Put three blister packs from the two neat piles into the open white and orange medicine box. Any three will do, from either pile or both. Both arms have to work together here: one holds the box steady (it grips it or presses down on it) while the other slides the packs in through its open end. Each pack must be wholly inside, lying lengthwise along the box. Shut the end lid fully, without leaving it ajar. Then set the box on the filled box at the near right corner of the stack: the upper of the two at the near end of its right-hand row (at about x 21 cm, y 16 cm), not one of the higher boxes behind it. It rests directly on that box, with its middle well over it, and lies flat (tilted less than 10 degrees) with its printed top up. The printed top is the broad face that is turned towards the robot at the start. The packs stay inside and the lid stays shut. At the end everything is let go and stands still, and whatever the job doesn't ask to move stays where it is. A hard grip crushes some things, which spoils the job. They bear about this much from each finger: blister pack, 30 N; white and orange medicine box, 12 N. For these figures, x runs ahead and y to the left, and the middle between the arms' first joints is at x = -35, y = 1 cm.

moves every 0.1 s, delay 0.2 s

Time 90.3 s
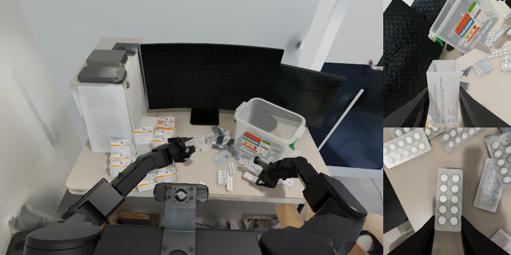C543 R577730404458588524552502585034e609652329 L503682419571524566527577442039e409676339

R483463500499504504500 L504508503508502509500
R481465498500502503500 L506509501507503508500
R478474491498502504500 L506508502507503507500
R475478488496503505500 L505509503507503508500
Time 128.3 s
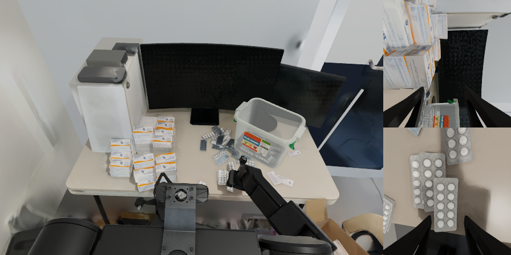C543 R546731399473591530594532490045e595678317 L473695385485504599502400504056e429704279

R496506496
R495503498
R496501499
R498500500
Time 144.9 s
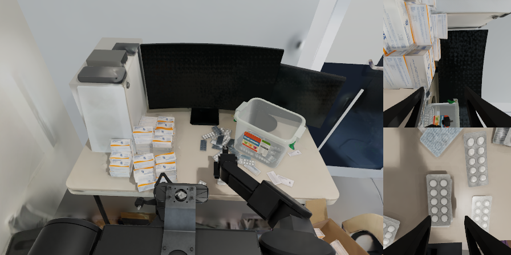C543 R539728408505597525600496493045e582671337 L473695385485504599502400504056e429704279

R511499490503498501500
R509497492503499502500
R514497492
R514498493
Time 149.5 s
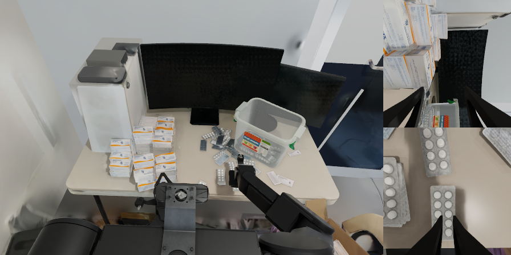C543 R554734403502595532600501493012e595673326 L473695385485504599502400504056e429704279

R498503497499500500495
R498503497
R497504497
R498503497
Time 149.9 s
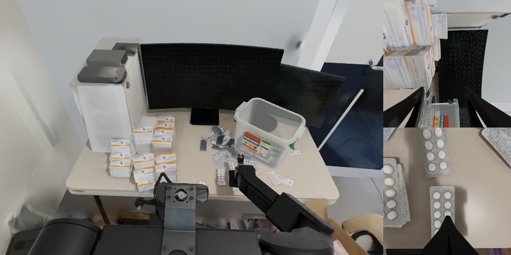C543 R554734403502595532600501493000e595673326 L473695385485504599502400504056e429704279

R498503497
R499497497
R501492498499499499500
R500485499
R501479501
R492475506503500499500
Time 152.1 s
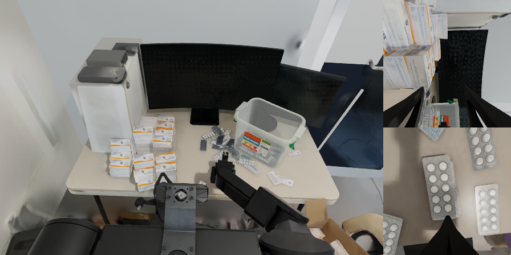C543 R536731403506596528598500481000e580675335 L473695385485504599502400504056e429704279

R503490510503500500500
R503490510503501499500
R504490510503501499500
R503490510503501500500
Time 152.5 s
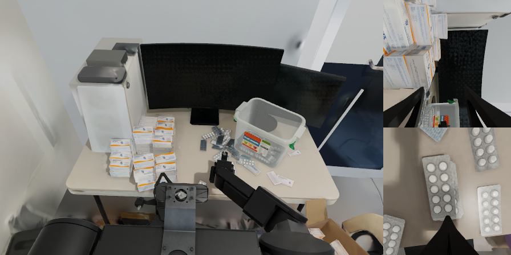C543 R535731404506596528598500481000e579675335 L473695385485504599502400504056e429704279

R503490509503501500500
R502491507
R502493506
R501496503
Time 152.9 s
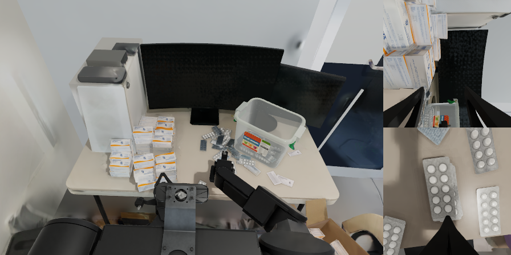C543 R535731404506596528598499481000e579675335 L473695385485504599502400504056e429704279

R501497502
R501498501
R501498501
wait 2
R501492500500499500540
R503484501500499500540
R516484498501495500536
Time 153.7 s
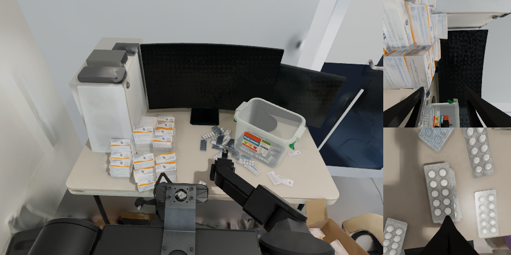C543 R535730406506595530598499481000e579675336 L473695385485504599502400504056e429704279

R530490493502493500516
R531500489499496499505
R524505488499496500500
R515510486498495501500
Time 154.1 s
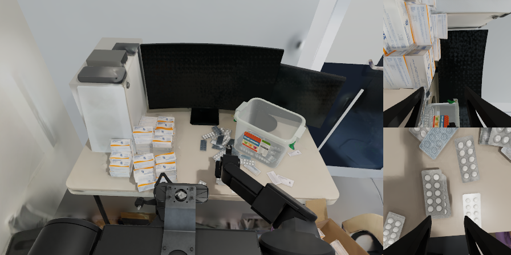C543 R542723406505595532599499486044e586671335 L473695385485504599502400504056e429704279

R516510484498496501500
R520510488498498500500
R515508489498498500500
R507510490
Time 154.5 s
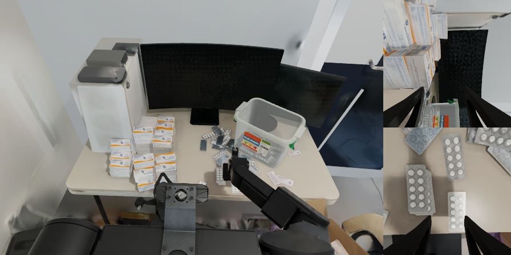C543 R547724404502595532600500492045e592670331 L473695385485504599502400504056e429704279

R503513491
R502515491
R503516491
R503517491497500500500
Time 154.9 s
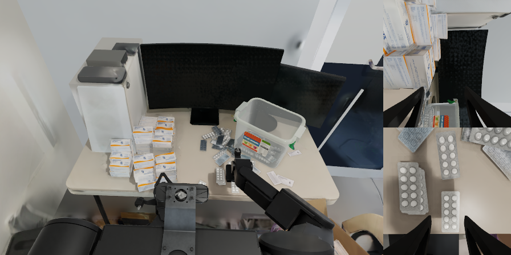C543 R550725403502594533600500495045e595670328 L473695385485504599502400504056e429704279

R503517491496500500500
R503514492496501500500
R503512492497501500500
R503511492
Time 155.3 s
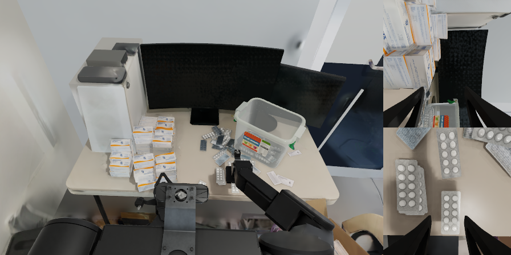C543 R550727403501594533600500496045e595671328 L473695385485504599502400504056e429704279

R503511492497501500500
R502511492497501500500
R502508494
R501504497
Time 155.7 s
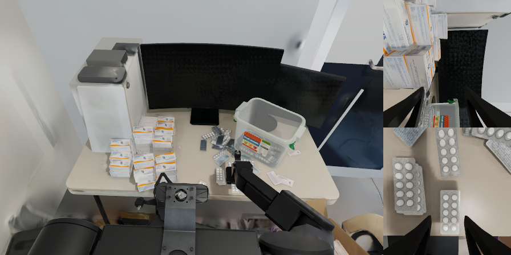C543 R550728402501595532600500495045e595671328 L473695385485504599502400504056e429704279

R500502499
R500502499
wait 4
R500505500496500500500
R500509501493500500500
R501507506495500500500
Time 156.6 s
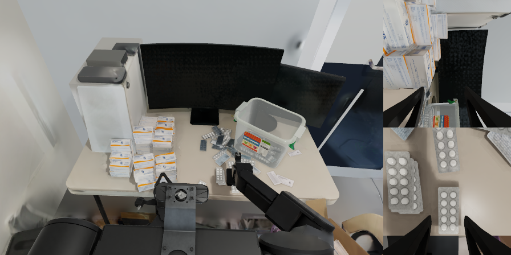C543 R551730401501595530600500495045e595671327 L473695385485504599502400504056e429704279

R495502508497499500500
R494499509
R494502506
R495504503
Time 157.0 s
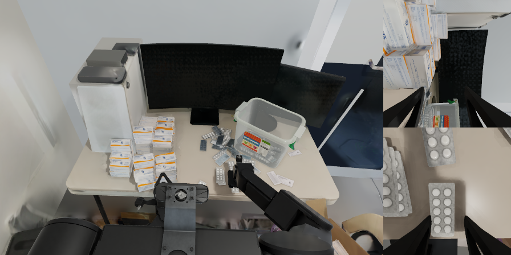C543 R553734400502598522600500494045e594671328 L473695385485504599502400504056e429704279

R495504502
R495504502
R496505502
R496505502
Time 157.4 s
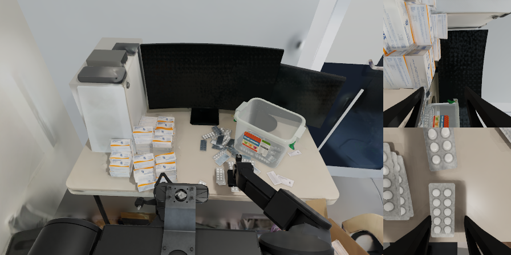C543 R553734401501597523600500494045e593671329 L473695385485504599502400504056e429704279

R496504501
R496504500
R496505500
R496505500
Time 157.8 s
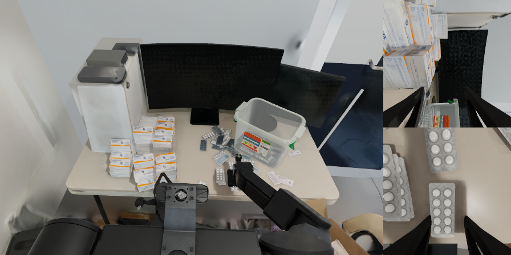C543 R553734402501597523600500495045e593671329 L473695385485504599502400504056e429704279

R496504500
R496504500
R496504500
R496504500
R496504500
R496504500
R496504500
R496504500
R498499501
R500493502500501500500
R498493505500500500506
R494493507501499500505
R494494506
R493496506
R493498505
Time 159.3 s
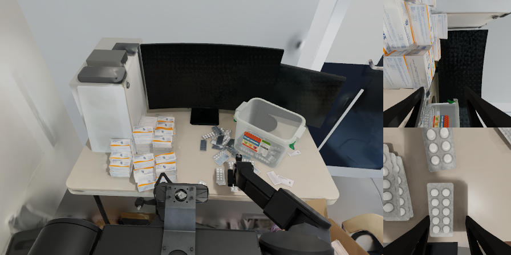C543 R553734401502598522600500494049e593671329 L473695385485504599502400504056e429704279

R493499505
R493500504
R494501504
R494502504
R494502503
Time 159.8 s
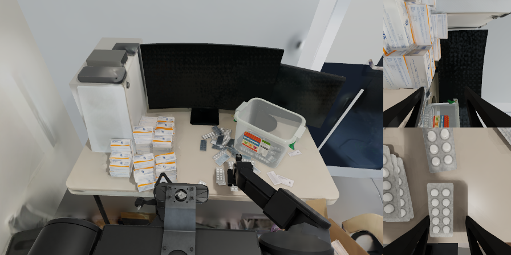C543 R553734401502597522600500494049e593671329 L473695385485504599502400504056e429704279

R495502503
R495503503
R495504502
R495503502
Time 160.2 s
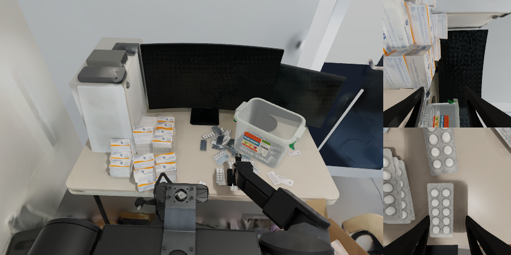C543 R552734402502597523600500494049e593671330 L473695385485504599502400504056e429704279

R495504501
R496504501
R496504501
R495503500
R496503501
R495503501
R496503501
R496503500
R496503501
R496504500
R496503501
R495503500
R497498501
R498492502
R498490502
R497488503
R494490503
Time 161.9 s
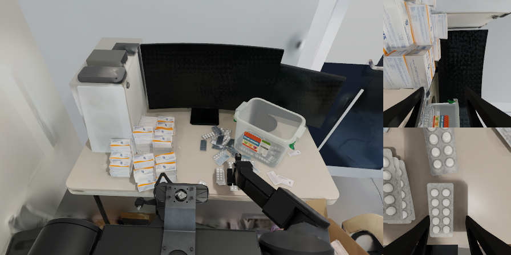C543 R552734402502598522600500494049e592671330 L473695385485504599502400504056e429704279

R491490506
R491490506
R494490506
R494490506
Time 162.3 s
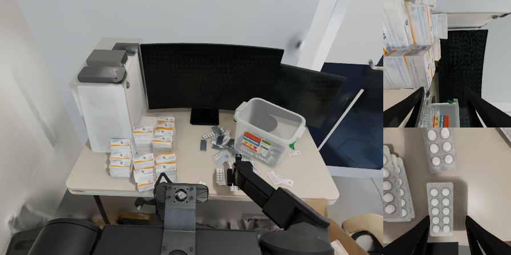C543 R552734401502598521600500493049e592671330 L473695385485504599502400504056e429704279

R494491506
R494490506
R494490506
R494492505
R497495503
R498498501
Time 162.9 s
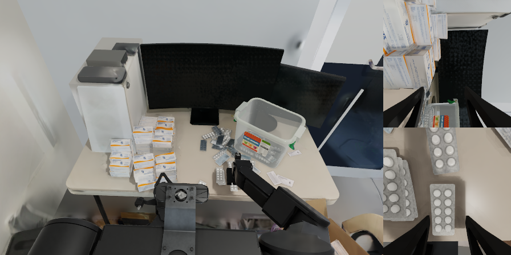C543 R552733402502598521600500493049e592670330 L473695385485504599502400504056e429704279

R498499501
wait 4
R497500500
R495501500
R494504499
R495506498
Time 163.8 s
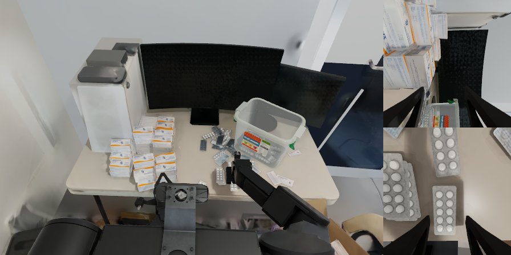C543 R551732403502597523600500494049e592670331 L473695385485504599502400504056e429704279

R499507498
R501508497
R501508497
R502508496
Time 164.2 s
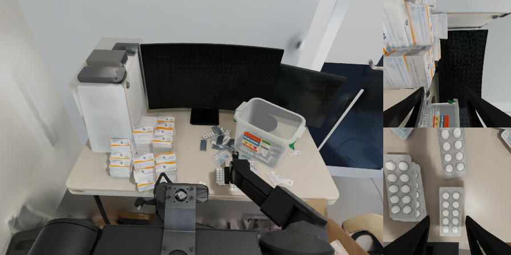C543 R549732403501597524600500495049e591671331 L473695385485504599502400504056e429704279

R503507496
R504507496
R504507496
R504506498
R503505498
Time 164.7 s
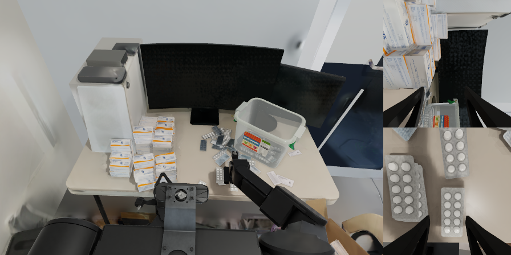C543 R549732404501597524600500495049e591671331 L473695385485504599502400504056e429704279

R501504498
R500502498
R499502498
R499502498
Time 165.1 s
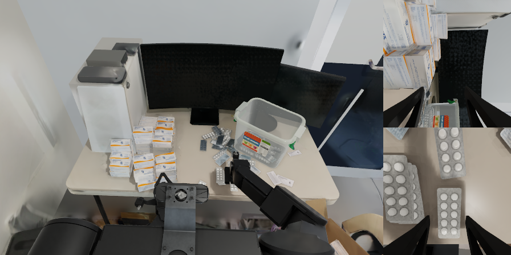C543 R550733404502597523600500494049e591671331 L473695385485504599502400504056e429704279

R499501498
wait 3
R500501501
R501503501
R502504500
R502505500
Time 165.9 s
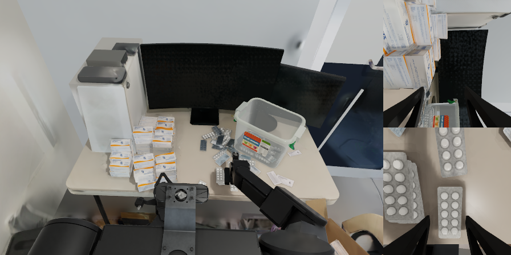C543 R549733403501597523600500494049e591671331 L473695385485504599502400504056e429704279

R502504500
R501503500
R501502500
hold
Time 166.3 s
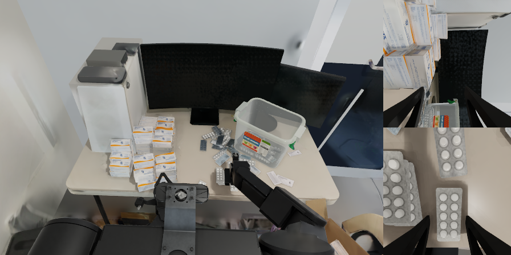C543 R550735403502597523600500495049e591671331 L473695385485504599502400504056e429704279

hold
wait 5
R500500500499500501495
R500500500499500501495
R500500500500500500492
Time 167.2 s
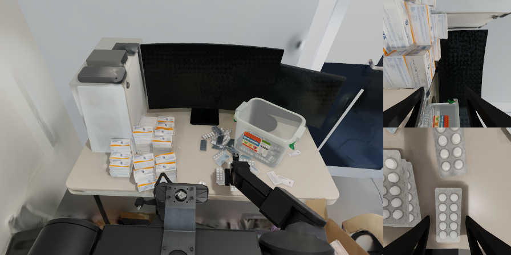C543 R550735403502597523600500494049e591671331 L473695385485504599502400504056e429704279

R500500500500500500494
hold
hold
hold
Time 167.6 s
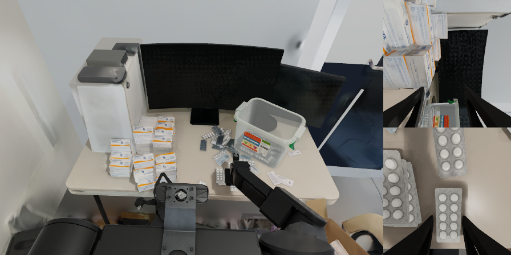C543 R550735403501597523600500494039e591671331 L473695385485504599502400504056e429704279

hold
R500500500500500500495
R500500500500500500495
R500500500500500500495
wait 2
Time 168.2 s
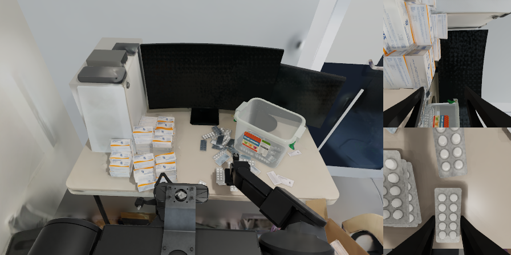C543 R550735403501597523600500494034e591671331 L473695385485504599502400504056e429704279

hold
R500500500500500500495
R500500500500500500495
R500500500500500500495
R500500500500500500506
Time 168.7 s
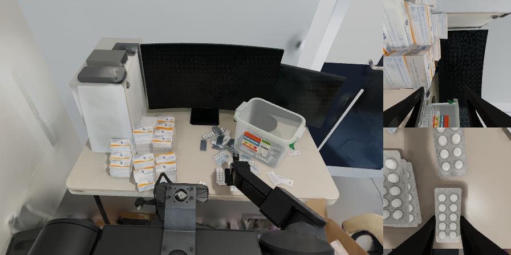C543 R550735403501597523600500494033e591671331 L473695385485504599502400504056e429704279

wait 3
R501495501
R503491502501500499500
R502486502
R502482503
R500479504
R503475506503499499500
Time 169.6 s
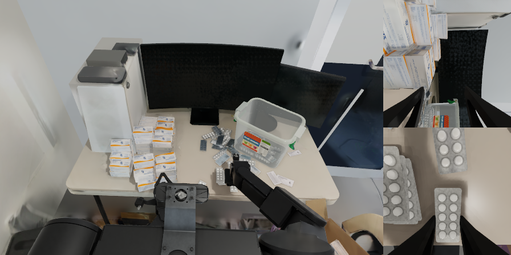C543 R550735402501598521600500493033e591671331 L473695385485504599502400504056e429704279

R506475508503499498500
R508477508504499498500
R507484507503499498500
R507488505503499498500
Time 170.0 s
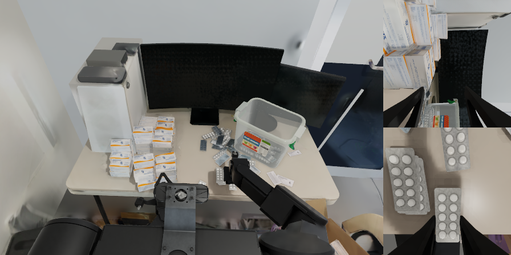C543 R548730402500598520600501494033e591670332 L473695385485504599502400504056e429704279

R508489506503500498500
R508489506503500499500
R507489506503499499500
R508490506503499499500
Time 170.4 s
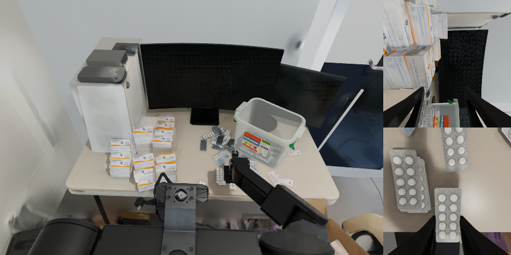C543 R548729402500598520600501494033e592670332 L473695385485504599502400504056e429704279

R506492506
R502495503
R500498501
hold
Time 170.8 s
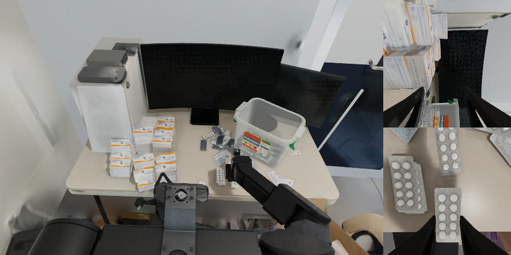C543 R550727403501598522600500494033e593669332 L473695385485504599502400504056e429704279

hold
hold
hold
hold
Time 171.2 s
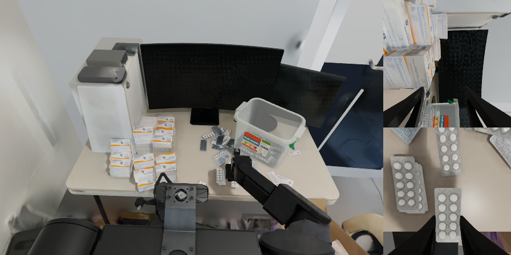C543 R550727403501597522600500495033e593668332 L473695385485504599502400504056e429704279

hold
R495500501
R490501502
R481501504
R475503505
R468504505
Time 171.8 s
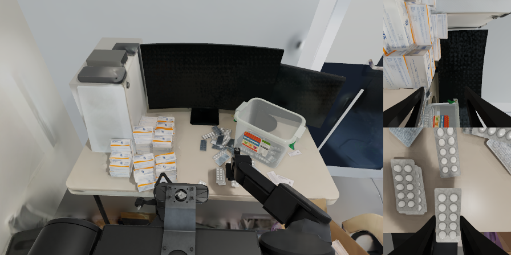C543 R550726404502597523600499494033e593668332 L473695385485504599502400504056e429704279

R472505504
R482505502e486497512
R485505502e488496512
R486505502
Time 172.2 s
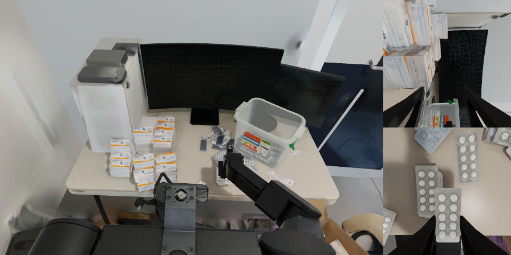C543 R542725406501597524600500495033e588669336 L473695385485504599502400504056e429704279

R485506502
R483507501
R485506501
R489507500
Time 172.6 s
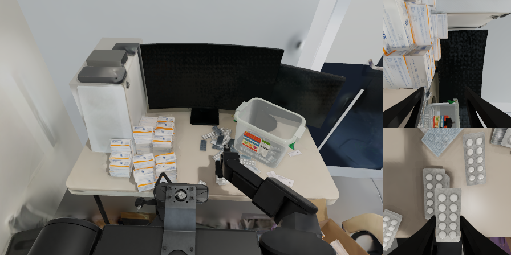C543 R539726407502597524600499495033e586667339 L473695385485504599502400504056e429704279

R491510498
R491511496
R491511495497500501500e493501503
R491510495497500501500e494500503
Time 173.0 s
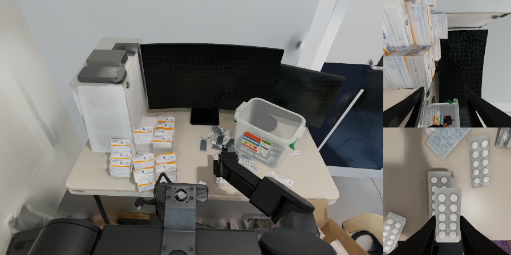C543 R537726408502597525600499495033e584668340 L473695385485504599502400504056e429704279

R494507497
R495503500
R494503499
R494504499
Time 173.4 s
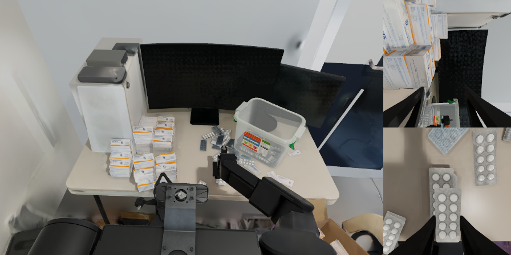C543 R537728407501597523600500495033e583668340 L473695385485504599502400504056e429704279

R494504498
R495502499
R498501499
hold
